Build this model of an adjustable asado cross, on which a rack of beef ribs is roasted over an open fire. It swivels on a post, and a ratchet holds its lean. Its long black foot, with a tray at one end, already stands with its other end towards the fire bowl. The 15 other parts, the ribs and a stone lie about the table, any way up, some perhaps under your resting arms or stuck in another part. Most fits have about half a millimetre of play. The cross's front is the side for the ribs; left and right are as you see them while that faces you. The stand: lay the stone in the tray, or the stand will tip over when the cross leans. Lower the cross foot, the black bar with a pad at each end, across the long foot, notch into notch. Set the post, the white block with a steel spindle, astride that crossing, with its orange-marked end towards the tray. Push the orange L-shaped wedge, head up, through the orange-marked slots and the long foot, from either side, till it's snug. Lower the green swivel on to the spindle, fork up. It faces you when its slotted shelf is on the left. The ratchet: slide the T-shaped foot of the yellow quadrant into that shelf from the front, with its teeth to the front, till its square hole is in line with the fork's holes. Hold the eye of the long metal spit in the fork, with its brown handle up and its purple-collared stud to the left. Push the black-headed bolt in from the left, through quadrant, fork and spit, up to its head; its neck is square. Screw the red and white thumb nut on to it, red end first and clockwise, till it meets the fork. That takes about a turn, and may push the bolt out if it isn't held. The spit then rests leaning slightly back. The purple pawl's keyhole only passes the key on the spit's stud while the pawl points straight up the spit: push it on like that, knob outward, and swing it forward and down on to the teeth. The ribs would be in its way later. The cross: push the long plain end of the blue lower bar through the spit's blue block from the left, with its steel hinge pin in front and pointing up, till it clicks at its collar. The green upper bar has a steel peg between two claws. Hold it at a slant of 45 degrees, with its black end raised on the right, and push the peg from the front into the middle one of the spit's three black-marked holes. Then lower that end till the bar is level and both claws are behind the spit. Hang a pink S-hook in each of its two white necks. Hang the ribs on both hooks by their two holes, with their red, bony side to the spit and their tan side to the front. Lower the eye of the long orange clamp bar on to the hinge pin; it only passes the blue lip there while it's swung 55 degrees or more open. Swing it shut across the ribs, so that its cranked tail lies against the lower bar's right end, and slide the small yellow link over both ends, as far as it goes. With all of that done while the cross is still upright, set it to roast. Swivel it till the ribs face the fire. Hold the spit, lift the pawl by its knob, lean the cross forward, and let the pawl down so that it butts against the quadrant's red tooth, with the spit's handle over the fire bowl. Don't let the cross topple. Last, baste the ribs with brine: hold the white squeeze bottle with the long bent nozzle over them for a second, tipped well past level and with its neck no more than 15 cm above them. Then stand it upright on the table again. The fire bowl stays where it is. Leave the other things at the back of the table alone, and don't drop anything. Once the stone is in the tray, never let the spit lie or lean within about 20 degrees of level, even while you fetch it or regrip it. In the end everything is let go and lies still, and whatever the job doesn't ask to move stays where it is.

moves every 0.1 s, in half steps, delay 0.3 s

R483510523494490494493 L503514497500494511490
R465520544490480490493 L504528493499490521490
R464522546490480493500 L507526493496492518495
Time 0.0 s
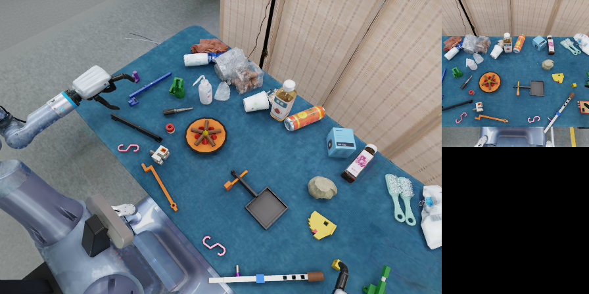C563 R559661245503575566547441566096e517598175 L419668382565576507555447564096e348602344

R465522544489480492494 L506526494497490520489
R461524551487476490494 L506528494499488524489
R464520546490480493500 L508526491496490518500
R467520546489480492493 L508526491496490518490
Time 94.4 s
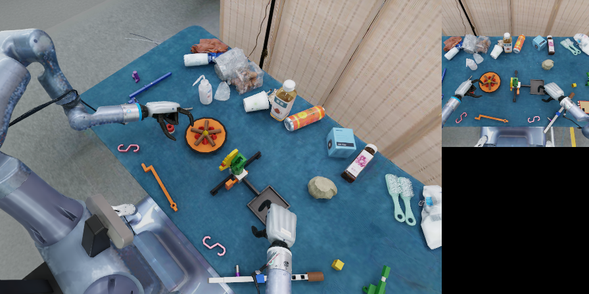C563 R527694285444578528536492593046e529603198 L465690361559556442570500572072e394600361

R525506435493482479500 L447530546509500511488
R526506433494482480500 L447532546509500511488
R525506435494482480500 L447530543507500510495
R525506432494482477494 L462536525504500510500
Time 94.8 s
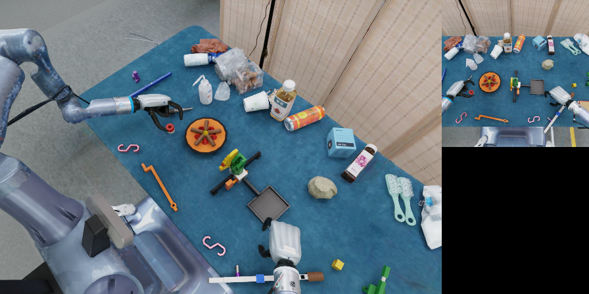C563 R531696272452586516522494597039e528598195 L455694372556563447569499572059e390600361

R520504439496482482494 L480540506503500508500
R519504446496486484500 L493536496
R515502459496488487500 L491528497500498503500
R510508470497492492500 L493518496
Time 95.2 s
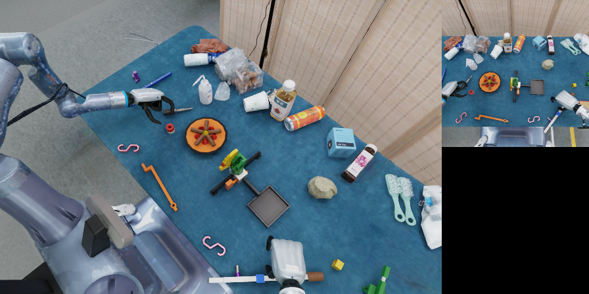C563 R534698259463593506508496600035e528596193 L448699380553569451569499572050e387602361

R508512480498496493500 L494508494
R504514484500496494500 L496504496
R504510487 L496504496
R504508487501498496500 L496504496
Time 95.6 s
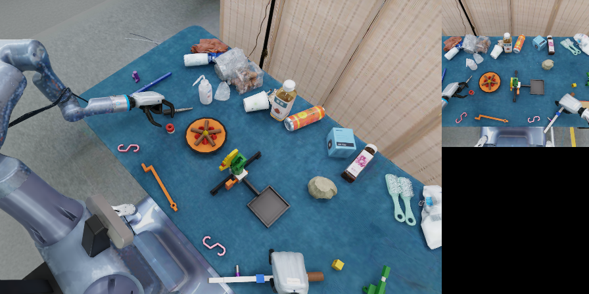C563 R536700252469595501500500600033e527596192 L447703380552570452569499573050e388605360

R504508490 L496504496
R503508489500498497500 L496504496
R504508490 L497504497
R504504493 L497502497
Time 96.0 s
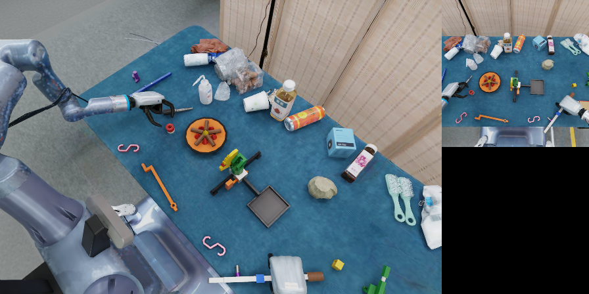C563 R535703249472596500498500600033e527598191 L447703380552570452569499573050e388606360

R504500499
R504496499
R506496500
R506496500
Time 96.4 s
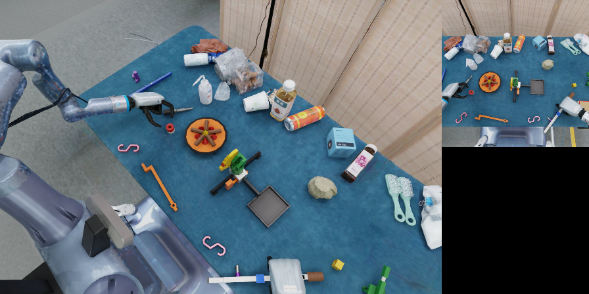C563 R535705248472596499497500600033e526600191 L447704380552570452569500573050e388606360

R506496500
R504496499
R504498499
hold
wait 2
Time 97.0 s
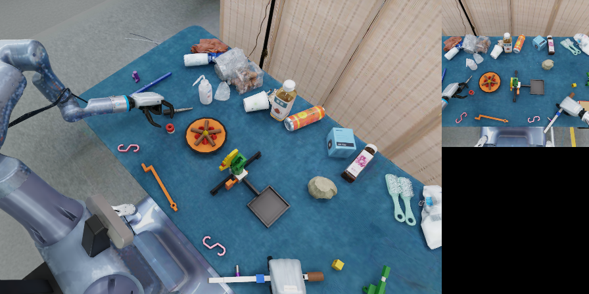C563 R536704248473596499497500600033e526600191 L447704380552570451569500573050e388606360

hold
L506508494
L510514490
L513514490
L511510494
L511510494
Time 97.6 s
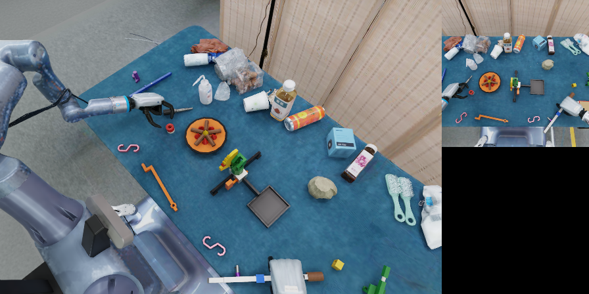C563 R536704248473596499497500600033e526600191 L447705379551571452569500573050e388606360

L511510491
L511510491
L508504497
L508502500500500500482
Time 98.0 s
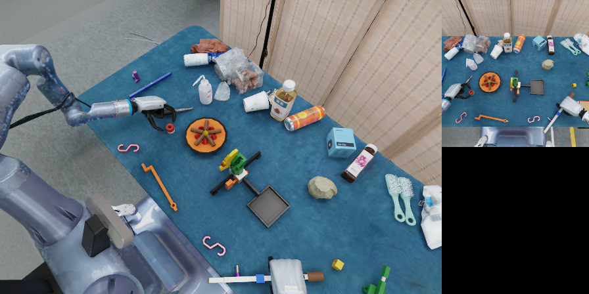C563 R536704248473596499497500600033e526600191 L448707377551571451569500573050e389609360

L509504503500500500482
L507502501500500500463
L506500500500500500471
L506498500501500499476
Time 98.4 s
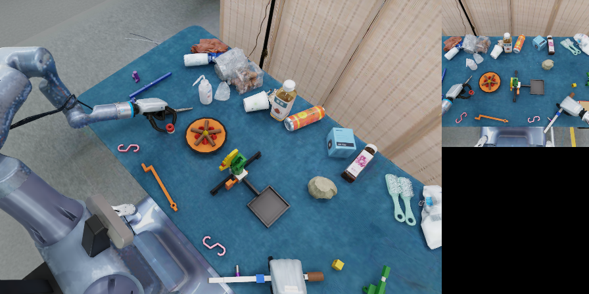C563 R536704248473596499497500600033e526600191 L449708377551571451569500573035e389610359

L504498501500500497476
L503498500499498499476
hold
hold
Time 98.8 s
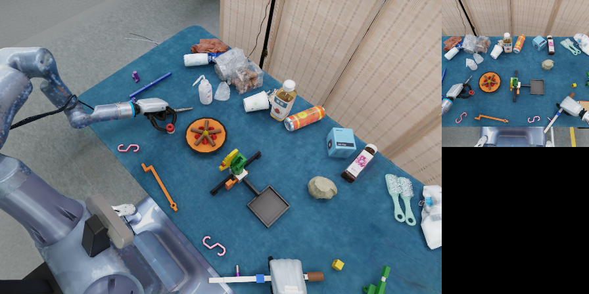C563 R536704248473596499497500600033e526600191 L450709377551571451569500572028e390610359

hold
hold
hold
hold
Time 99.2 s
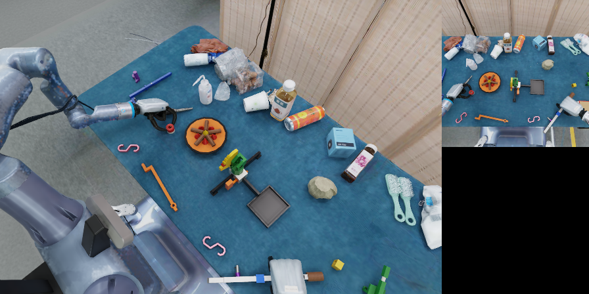C563 R536704248473596499497500600033e526600191 L450709377551571451568500573028e390609359

L501470499504502499490
L500438497507506498490
L501446499517514497490
L498472493527522495490
L497494483528526494490
L496500484528526494490
L497500483530526495490
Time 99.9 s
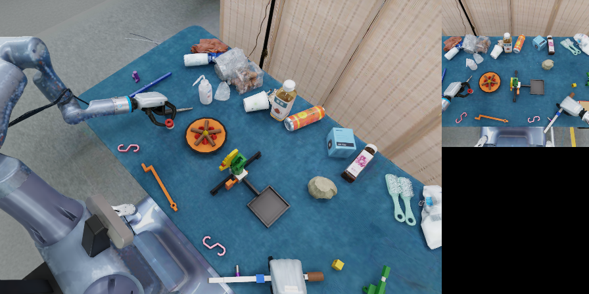C563 R536704248473596499497500600033e526600191 L451700376549574455573492567028e389605360

L498500482528526497490
L501500476527526495490
L502500472528526494490
L505500460528526494490
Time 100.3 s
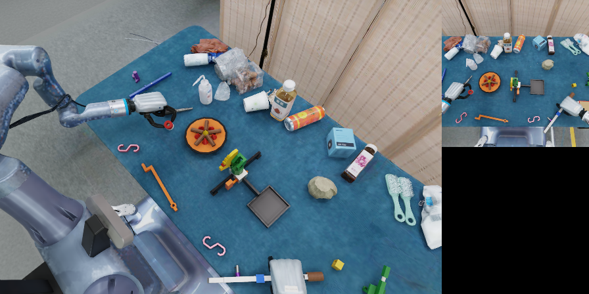C563 R536704248473596499497500600033e526600191 L450699374544581463584477549028e387610359

L508500455528526494490
L512502445527526495490
L513502438527526495490
L519500429527526495490
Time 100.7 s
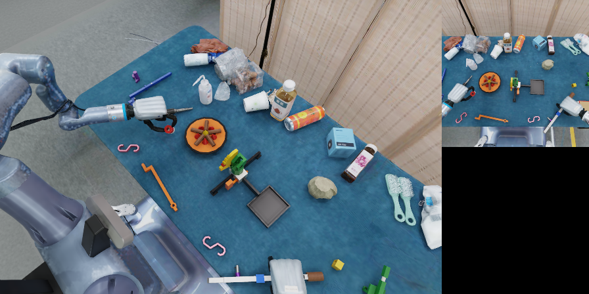C563 R536704248473596499497500600033e526600191 L452698368541587473590466527028e387615358

L523500425524526495490
L515500447514516497490
L514500449514514497490
L518500439518518496490
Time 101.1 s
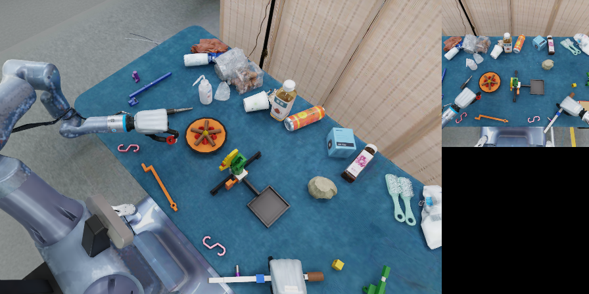C563 R536704248473596499497500600033e526600191 L455699356540590484592460502028e389619356

L519500432514518497490
L519502435516516498490
L522502432517518497490
L522502429516520498490
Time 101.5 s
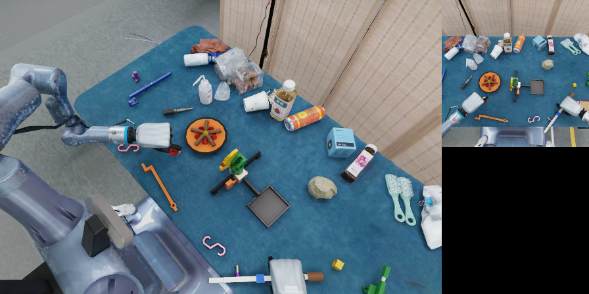C563 R536704248473596499497500600033e526600191 L459699345541591491590458486028e392621355

L522502432518520498490
L526502430520520497490e518512493
L523502436516518498490e514512491
L528502437517518497490
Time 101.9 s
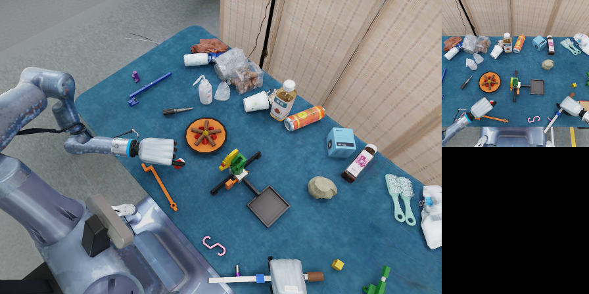C563 R536704248473596499497500600033e526600191 L463698333542591499586460470028e397623354

L532502436521520495490
L526500442514516497490
L530500446516518498490
L539502443523520497490
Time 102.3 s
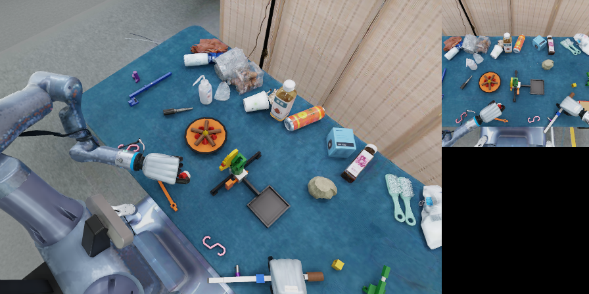C563 R536704248473596499497500600033e526600191 L469699321544589507580464453028e401625352

L531502452517516497490
L532504453517518497490
L543504453523522497490
L533502460517516497490
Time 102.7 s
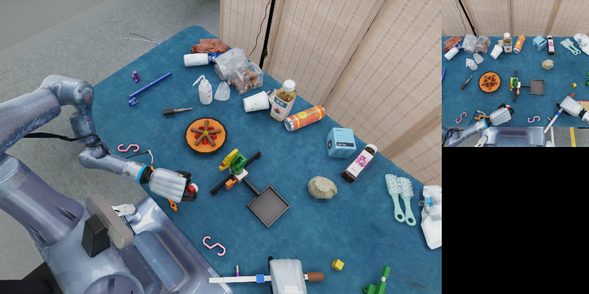C563 R536704248473596499497500600033e526600191 L475699310548587513573469439028e409626350

L538502464517516497490
L546504458524520495490
L538500467518516496490
L535504467518516498490
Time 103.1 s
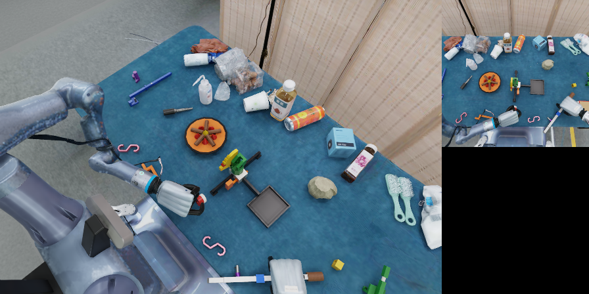C563 R536704248473596499497500600033e526600191 L483699302552584518564477427028e416625347

L549504464523520497490
L538502470517516497490
L531502474516514498490
L531504474517516497490
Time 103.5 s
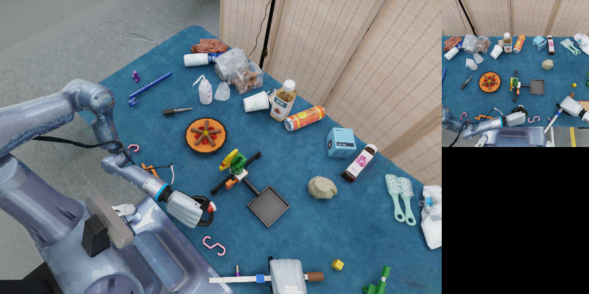C563 R536704248473596499497500600033e526600191 L491700295557579524553487417028e424623344

L535502473516514496490
L524504478513510498490
L514510486507506498490
L508518494504504499490
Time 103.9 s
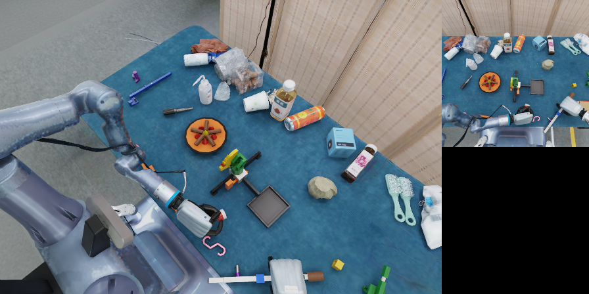C563 R536704248473596499497500600033e526600191 L498700290561575526544496410028e431620340

L503520494
L500518494503504500490
L499516496
L500518497
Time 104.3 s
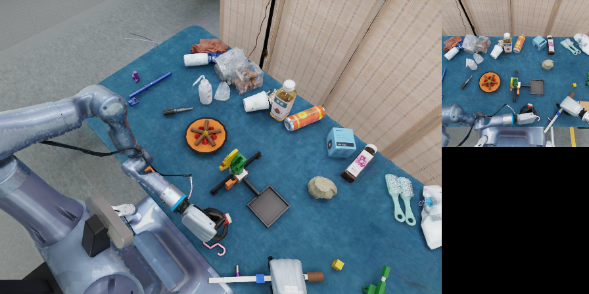C563 R536704248473596499497500600033e526600191 L502702287563572528541500409028e433621337

L500518497501502501490
L500512497
L499506499e492506506
Le490504507
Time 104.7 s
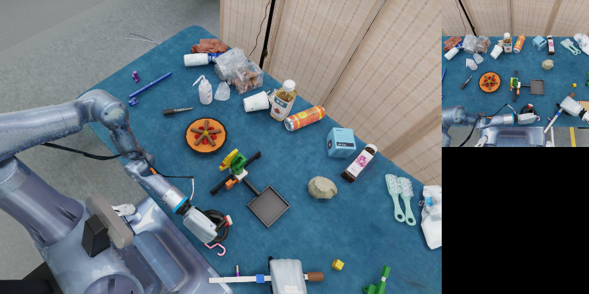C563 R536704248473596499497500600033e526600191 L502705287564572527539500408028e433623335

hold
hold
hold
hold
